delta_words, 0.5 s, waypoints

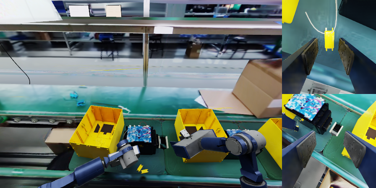R 176 600 343, -29 81 51, 87 0 49, 49. L -93 829 339, -6 99 16, 94 0 33, 36. Base. Camera 854, 0 65 76, 100 0 0

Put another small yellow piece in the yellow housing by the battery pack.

R tipaway 0 close 1 L down 6 away 2 cw 1 open 1 B500500500
